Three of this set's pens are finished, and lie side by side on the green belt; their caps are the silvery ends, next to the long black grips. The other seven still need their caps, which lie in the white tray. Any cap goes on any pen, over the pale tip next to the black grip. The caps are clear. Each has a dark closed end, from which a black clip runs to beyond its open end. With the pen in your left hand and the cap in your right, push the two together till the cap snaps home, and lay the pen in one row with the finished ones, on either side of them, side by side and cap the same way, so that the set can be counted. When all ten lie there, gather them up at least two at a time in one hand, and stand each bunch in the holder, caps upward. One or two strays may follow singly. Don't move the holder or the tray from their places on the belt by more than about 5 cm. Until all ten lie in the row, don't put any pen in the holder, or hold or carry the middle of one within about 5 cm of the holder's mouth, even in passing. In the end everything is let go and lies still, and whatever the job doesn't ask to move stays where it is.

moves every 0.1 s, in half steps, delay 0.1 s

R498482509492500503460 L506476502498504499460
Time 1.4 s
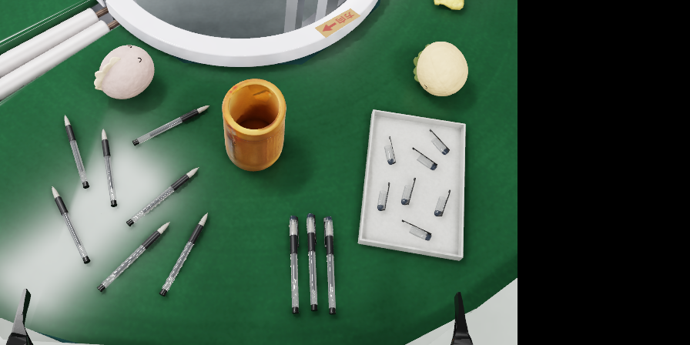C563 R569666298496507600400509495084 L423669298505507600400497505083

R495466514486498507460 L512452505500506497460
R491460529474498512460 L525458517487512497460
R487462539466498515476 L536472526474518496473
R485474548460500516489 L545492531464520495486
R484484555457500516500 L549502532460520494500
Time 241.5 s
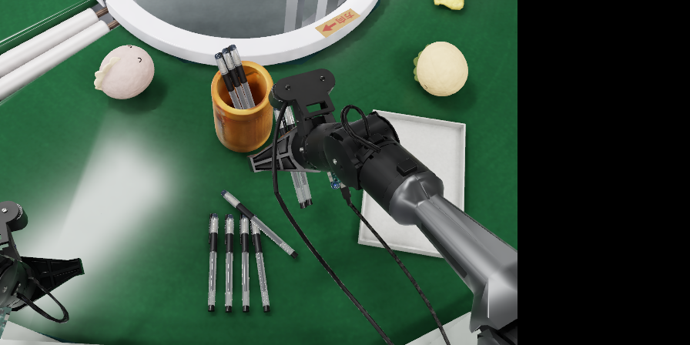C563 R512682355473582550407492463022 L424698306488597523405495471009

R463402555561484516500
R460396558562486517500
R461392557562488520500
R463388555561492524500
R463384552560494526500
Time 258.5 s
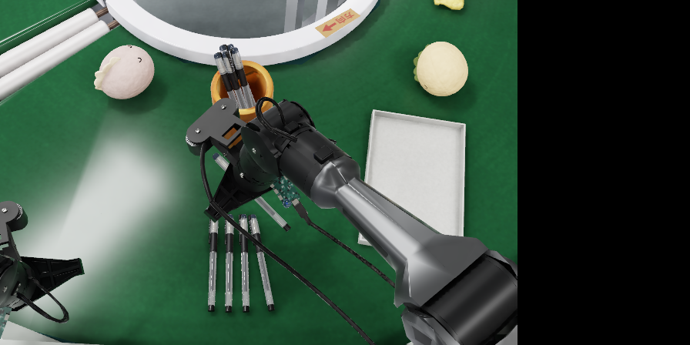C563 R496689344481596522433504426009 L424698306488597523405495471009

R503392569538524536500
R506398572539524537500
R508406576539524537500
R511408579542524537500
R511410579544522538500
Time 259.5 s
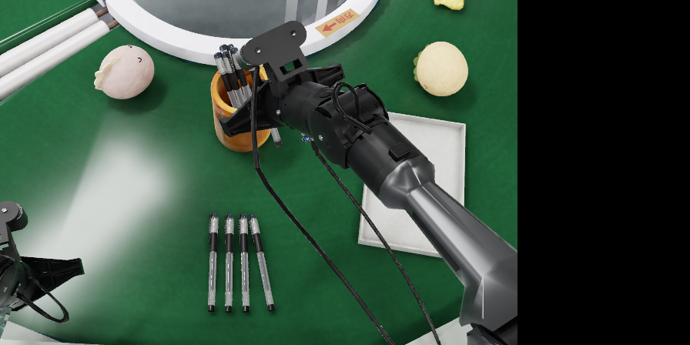C563 R501663367461564566414501449009 L424698306488597523405495471009

R491408550550504531500
R486408543550502531500
R486410538547502528500
R485410535546500527500
R488416532544500525500
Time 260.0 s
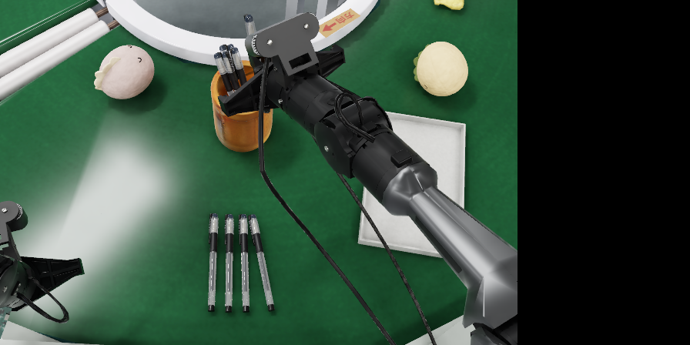C563 R499655373455543579413500451009 L424698306488597523405495471009

R489424531541500523500
R489434528537500522500
R490442526531500519500
R492450525528500516500
R493454523525500514500
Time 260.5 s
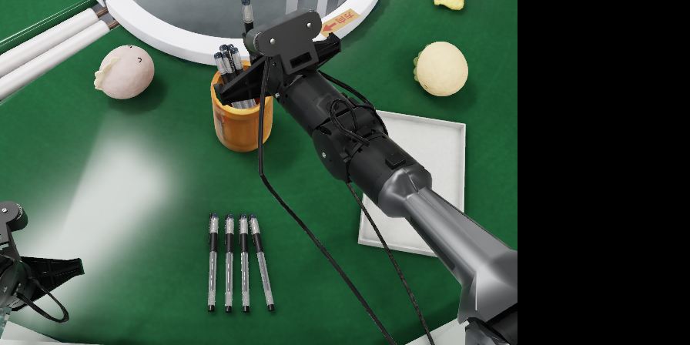C563 R497651377452528583413500450009 L424698306488597523405495471009

R493462523521500513500
R492468522519500511500
R493470520518500510500
R493466520518500510500
R494464519516502509500
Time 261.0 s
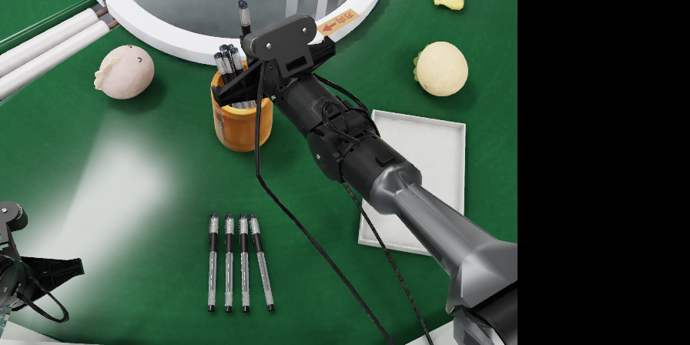C563 R496655379452527584413500450009 L424698306488597523405495471009

R496456517518500510500
R496454517518500510500
R494454516518500510500
R494456516518500510500
R496454517518500510500
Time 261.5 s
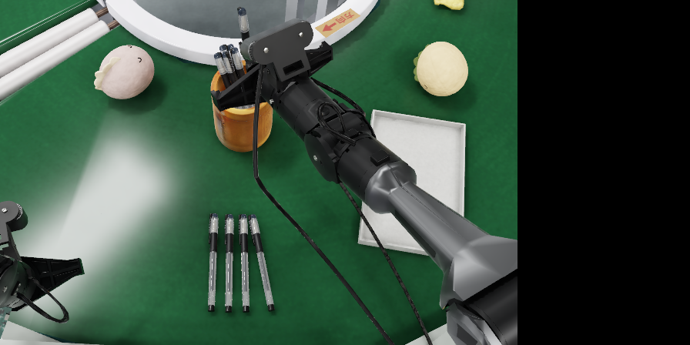C563 R496659380453530583413500451009 L424698306488597523405495471009

R494450516519500511500
R494444516519500511500
R495440514519500511500
R495438514521500513500
R495438514521500513500
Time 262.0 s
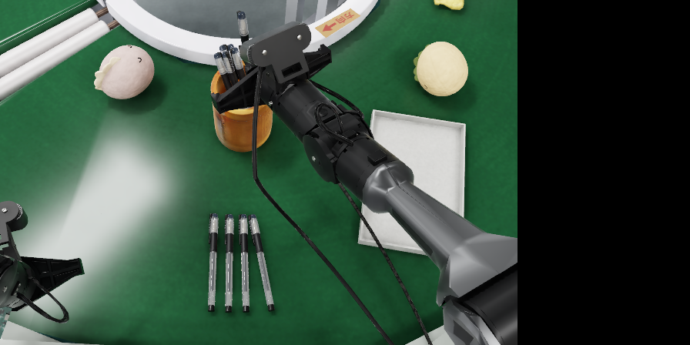C563 R496661380453531583413500451009 L424698306488597523405495471009

R495438514521500513500
R497444513518500510500
R498460509515500507500
R499478504507500504500
R499490502
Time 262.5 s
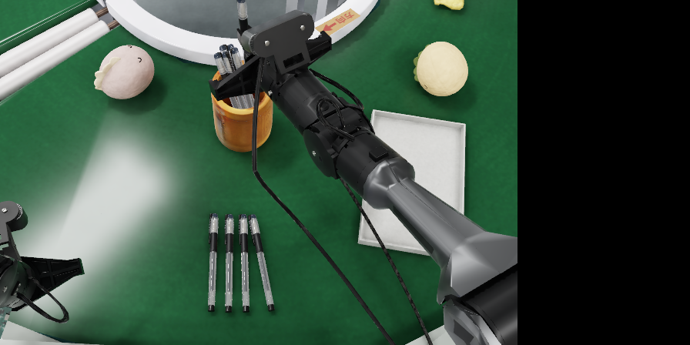C563 R495654382452522585413500451009 L424698306488597523405495471009

hold
hold
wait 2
R492512493502498501500
R484524488
R479542484502496504500
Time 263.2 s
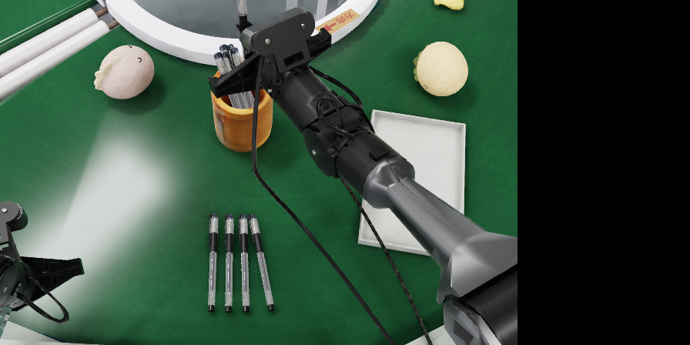C563 R495653382451520585413500451009 L424698306488597523405495471009

R476564482502496504500
R481578486
R485582490
R490580494496498499500
R493574496
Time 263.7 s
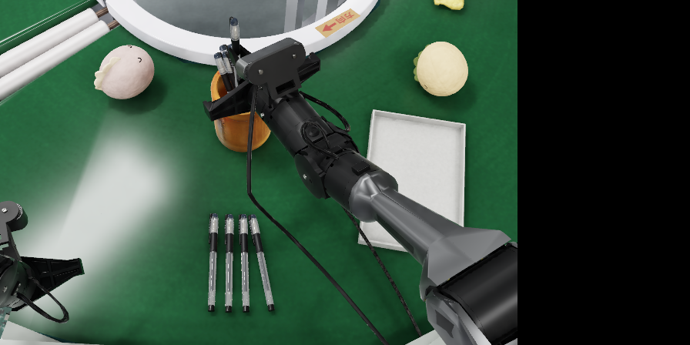C563 R492664381450517585414499449009 L424698306488597523405495471009

R494552495
R494546495494498498500
R493542496494498498500
R493542496494498498500
R493538496494498498500
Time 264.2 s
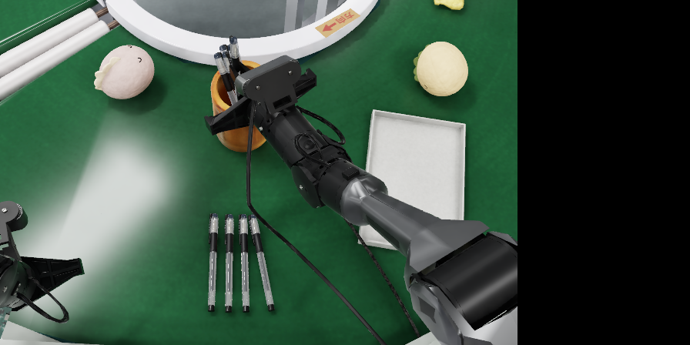C563 R492674381450520584414499449009 L424698306488597523405495471009

R494532495
R494532495
R494528495494500498500
R494526495494500498500
R494526495494498498500
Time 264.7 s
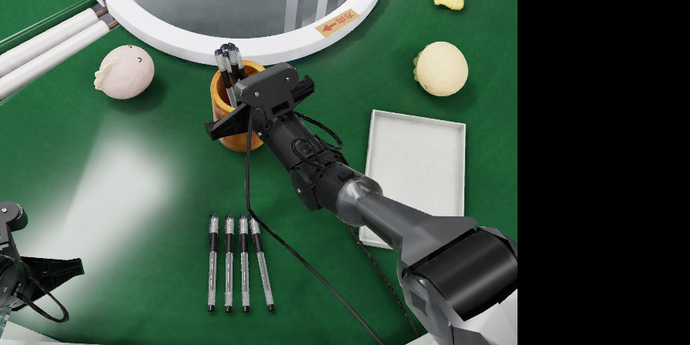C563 R492678381450522584414499449009 L424698306488597523405495471009

R494522495
R494520495
R494514495
R494508495
R494504495
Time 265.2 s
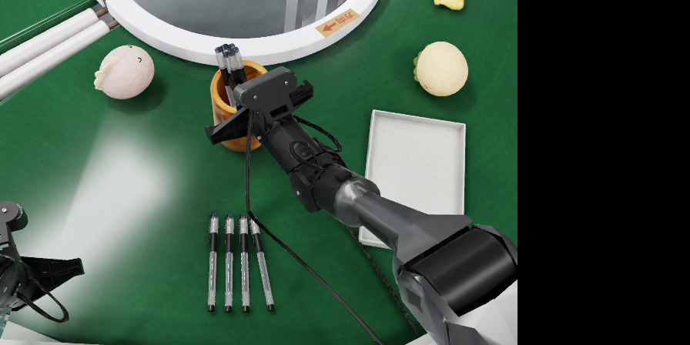C563 R492682381450524583414499449009 L424698306488597523405495471009

R494502495
R494502495
R494502495
R494502495
R495502496
R497502497
R497502497
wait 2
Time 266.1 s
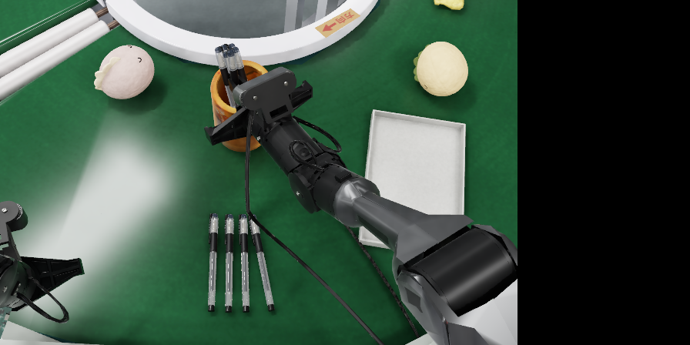C563 R492682381450524583414498449009 L424698306488597523405495471009

hold
hold
hold
hold
R502500501500502500514
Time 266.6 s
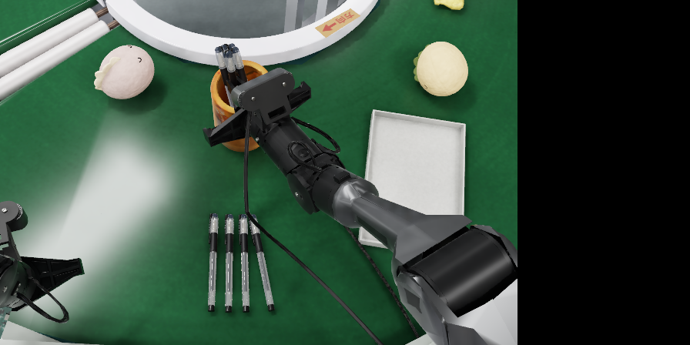C563 R491682381450524583414498448009 L424698306488597523405495471009

R502500501500502500510
R502500501500500500505
hold
hold
hold
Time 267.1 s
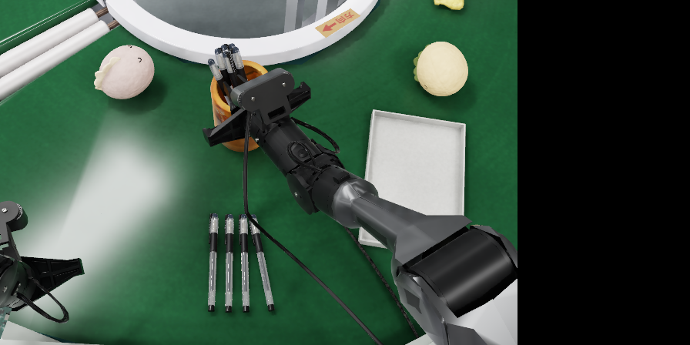C563 R491682381450524583414498449020 L424698306488597523405495471009

R507482492
R510466485503500500500
R518446470
R524432460
R531440450
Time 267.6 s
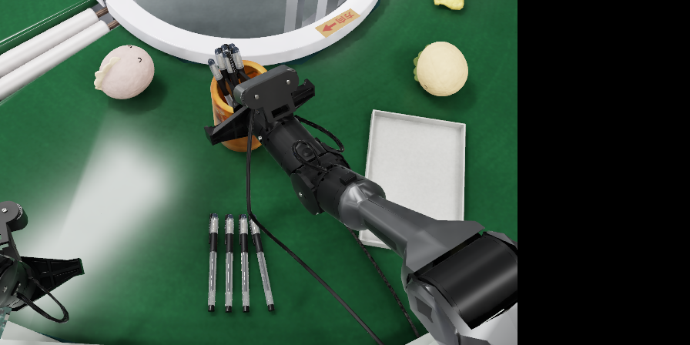C563 R492676378450523583414498449020 L424698306488597523405495471009

R534452442
R536478441494500495521
R536498441487500491521
R528516447476500487511
R522530453469502487500
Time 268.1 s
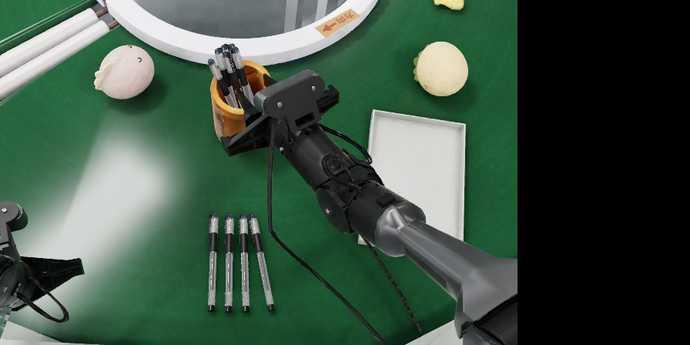C563 R499666367450526583414498449040 L424698306488597523405495471009

R514538457465502488500
R509542460462502488500
R504544459461502490500
R503540457460502491500
R499534459461502493500
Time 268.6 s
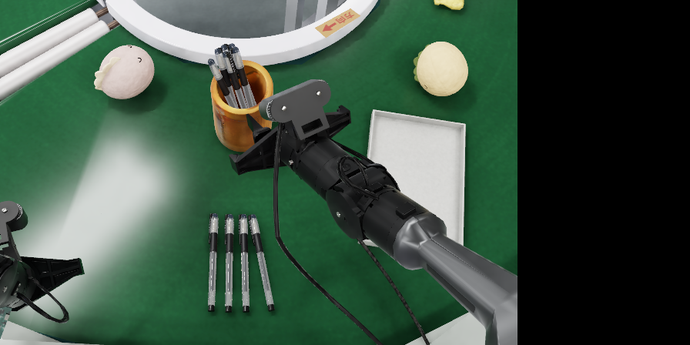C563 R502670359454547575413493451040 L424698306488597523405495471009

R496534456461504493500
R494540455457508494500
R495544454456508493500
R495548451454510492500
R495554448454510492500
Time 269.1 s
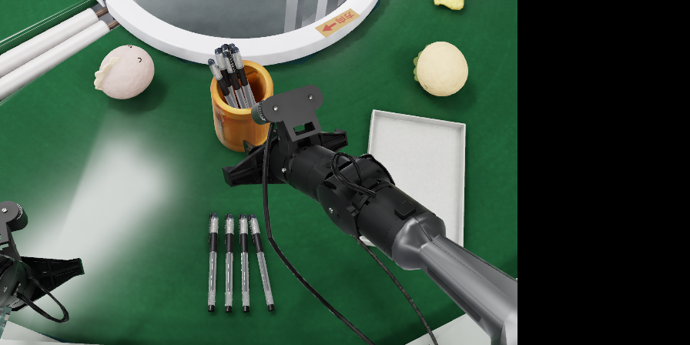C563 R501675350458566562411485457040 L424698306488597523405495471009

R493560447451514492500
R492566445447516491500
R492574442445518487500
R493578441445518484500
R496582441445518481500
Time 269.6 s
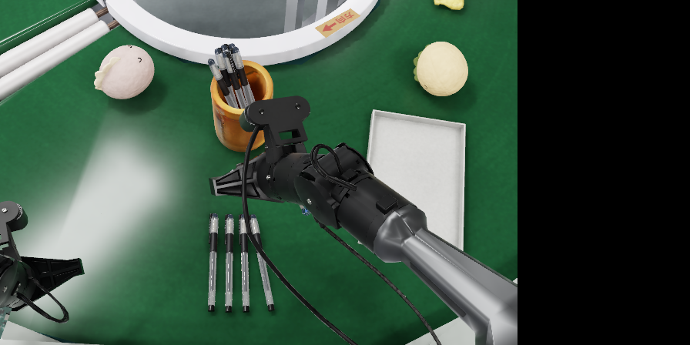C563 R499681341466582545407477471040 L424698306488597523405495471009

R499582441446518480500
R504584440447516475500
R507584440446516471500
R510584443447514467500
R516582445451510465500
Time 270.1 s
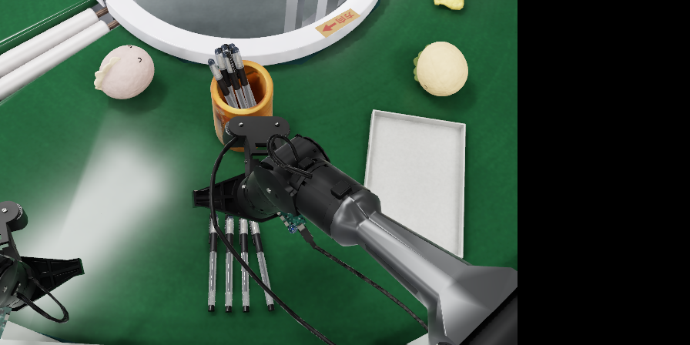C563 R496691334479595523403481488040 L424698306488597523405495471009

R521566452460506470500
R522558456467504474500
R524552460470502477500
R526550461472502478500
R527548460473502479500
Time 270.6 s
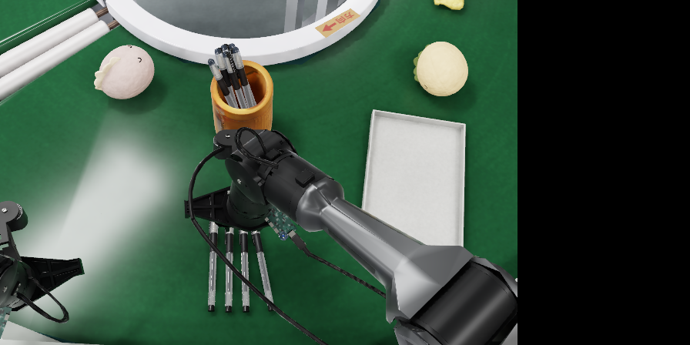C563 R496699330490599509401490493040 L424698306488597523405495471009

R527542463477502480500
R527540463479502482500
R527540463480502483500
R527540463480500483500
R529538464480500483500
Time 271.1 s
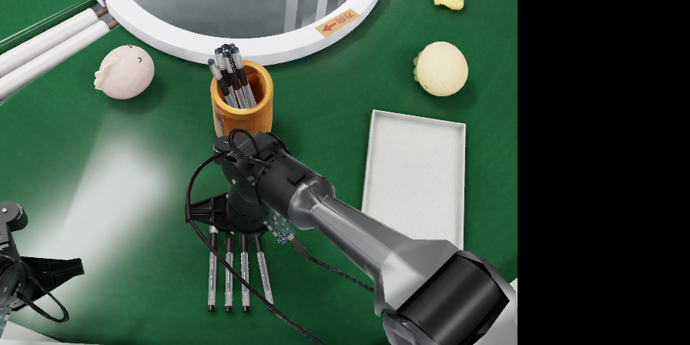C563 R496703330493600505400493495040 L424698306488597523405495471009

R527534465482500484500
R527530465482500484500
R526526464483500486500
R526526464483500486500
R526526464483500486500
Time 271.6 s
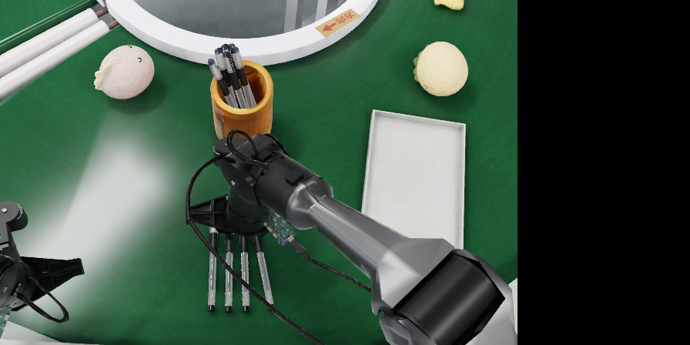C563 R497705329493600504400494495040 L424698306488597523405495471009

R525522469485500487500
R521516476488500489500
R513508485492500493500
R507504492
R504502495
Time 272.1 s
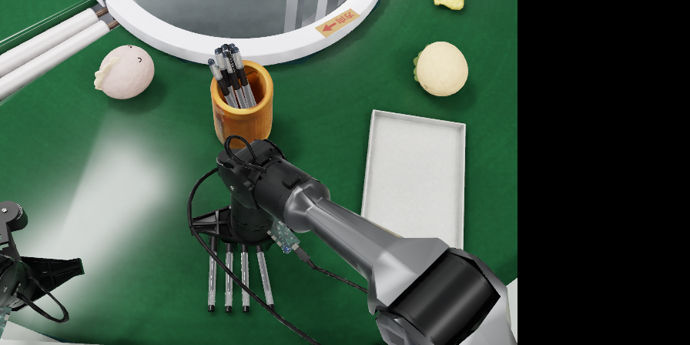C563 R499707326498600499400498495040 L424698306488597523405495471009

hold
hold
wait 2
R497508500
R497516500
R499516502
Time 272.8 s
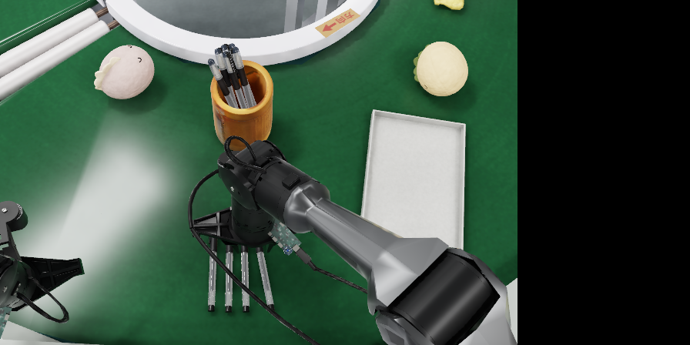C563 R500708325499600498400499495040 L424698306488597523405495471009

R497518503
R496516505
R495516506
R495514506
R495514506
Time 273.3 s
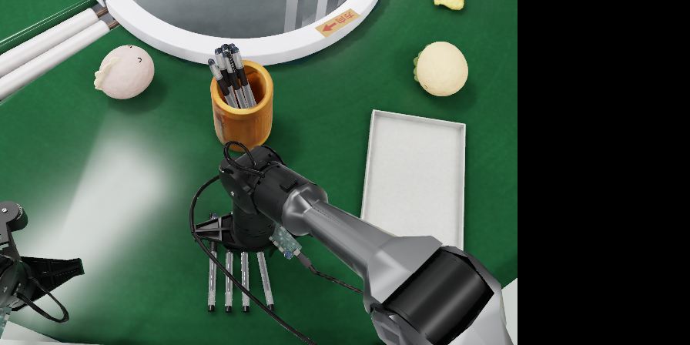C563 R500711325500600496400500495040 L424698306488597523405495471009

R495512506
R495510506
R495506503
R495504503
R496502505500500503495
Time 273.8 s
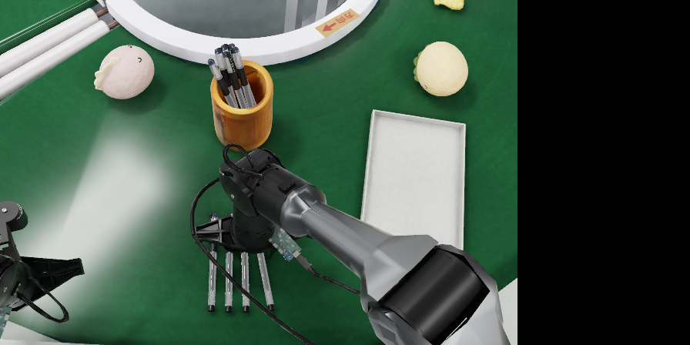C563 R500713325500600496400500495040 L424698306488597523405495471009

R496502505500500503495
R495500506502500501492
R495500506503500503492
R496498505503500503492
R496498505502500501492
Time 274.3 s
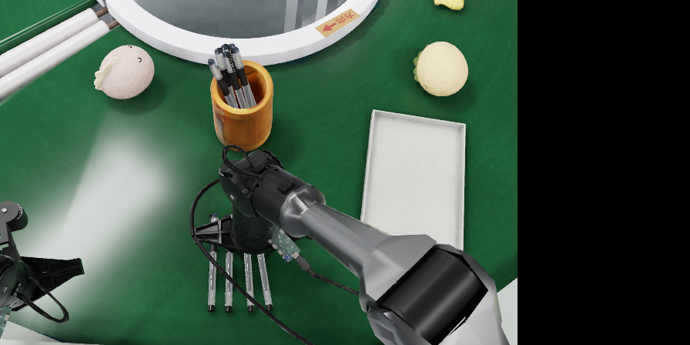C563 R500714325500600496400500495029 L424698306488597523405495471009

R499498502500500500492
R499498502500500500492
R499498502500500500492
R499498502502500501492
R499498502502500501495
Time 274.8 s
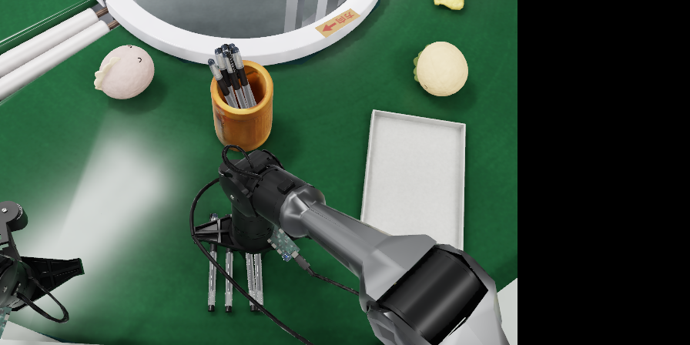C563 R500714325500600497400499495022 L424698306488597523405495471009

R499498502500500500506
hold
hold
hold
hold
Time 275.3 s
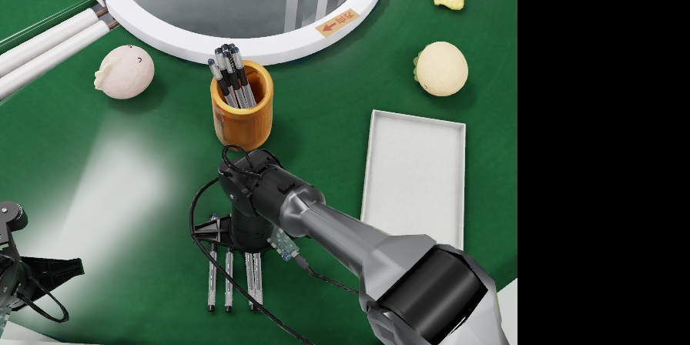C563 R500713325499600497400499495022 L424698306488597523405495471009

R499484504505502504500
R499468510509502508500
R500450521517500514500
R502438531521500518500
R504432541527494521500
R505432549531490522500
R504432554537482522500
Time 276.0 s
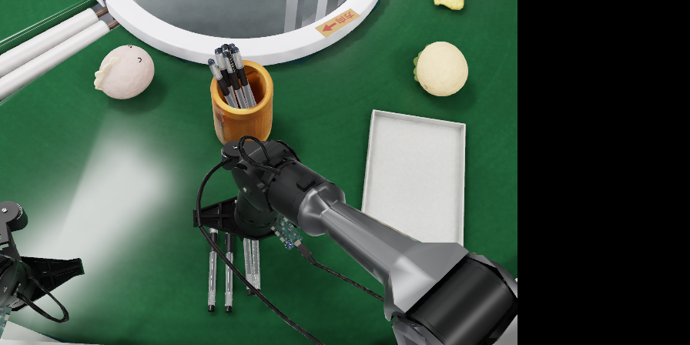C563 R499703330489599509401490493022 L424698306488597523405495471009

R503434558541480520500
R503436561544476517500
R503436564548476515500
R503436566549476514500
R505436568552476511500
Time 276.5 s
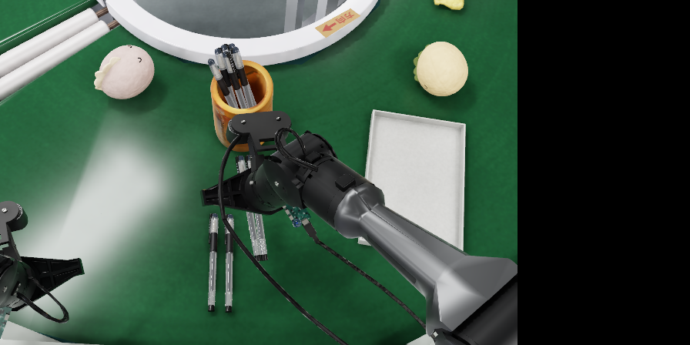C563 R499692339475592529405482475022 L424698306488597523405495471009

R505434571554476508500
R505432573556478506500
R504426575556480506500
R505422576557482507500
R505416576560486510500
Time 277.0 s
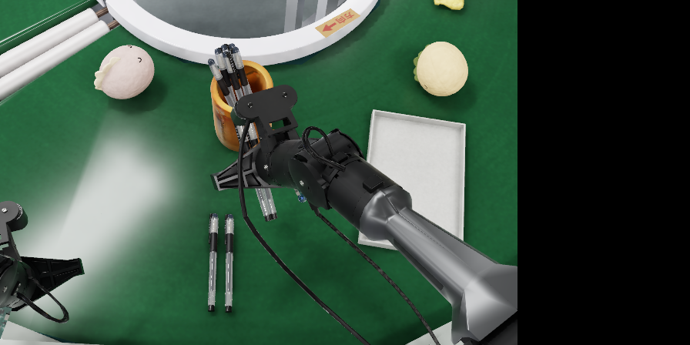C563 R500683350466580549411488456022 L424698306488597523405495471009

R504410578562488511500
R504404575562494517500
R504398575560500520500
R505392571557504526500
R506390566556506527500
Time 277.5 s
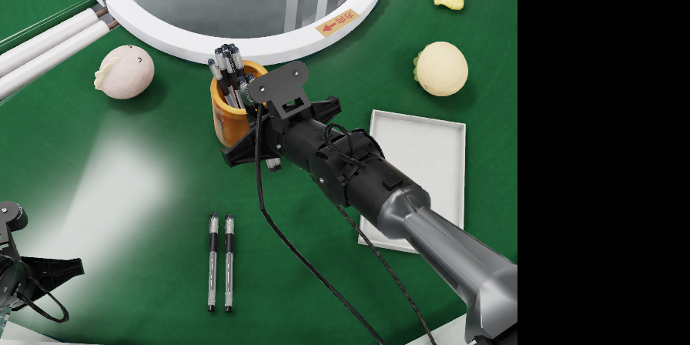C563 R500672362458560568414498449022 L424698306488597523405495471009

R507390562553506528500
R507390556551506526500
R508396549547504525500
R506398545546504524500
R504404541543504524500
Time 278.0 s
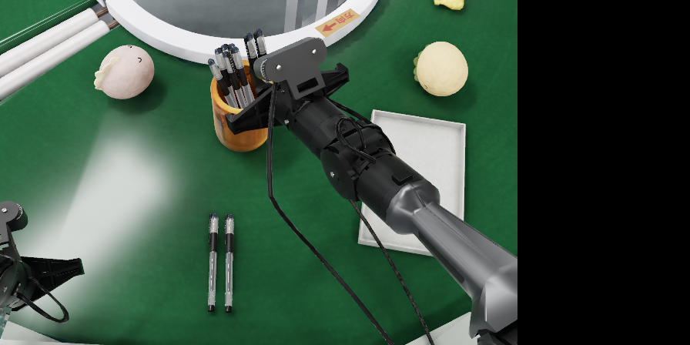C563 R501660371455538581413499451022 L424698306488597523405495471009

R500406537541502523500
R498408533538502520500
R496412529535502517500
R496422526532502515500
R497430524529502515500
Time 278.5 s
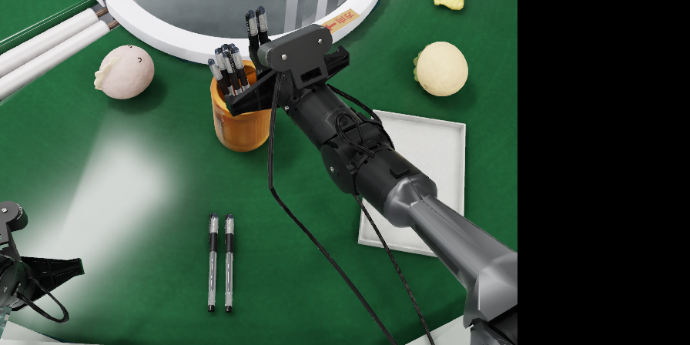C563 R501655376453526585412499452022 L424698306488597523405495471009

R497440524527502515500
R497446521525500514500
R499446520524500513500
R499448520524502513500
R499446520524502513500
